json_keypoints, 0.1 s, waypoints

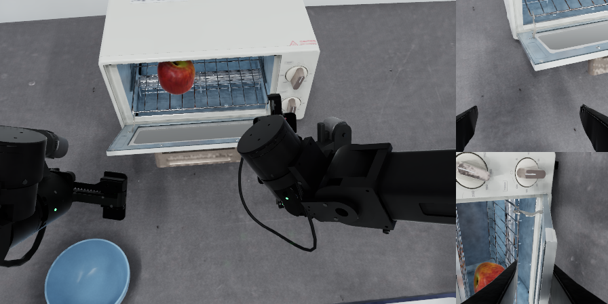R 319 -60 130, 85 5 -53, -53 -5 -85, 27. L 259 210 148, 69 -18 -70, -25 -97 0, 91. Camera -38 38 605, 57 -6 -82, -11 -99 0
{"right": {"points": [217.5, -65.8, 193.8, 331.4, -58.8, 149.8, 306.7, -61.0, 110.4]}, "left": {"points": [175.3, 231.8, 231.7, 244.9, 156.8, 148.1, 272.5, 263.9, 148.1]}}

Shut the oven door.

{"right": {"points": [250.8, -66.0, 219.8, 367.1, -59.4, 183.2, 345.5, -61.0, 142.9]}, "left": {"points": [175.0, 231.5, 230.5, 244.6, 155.7, 147.1, 272.7, 264.1, 147.2]}}
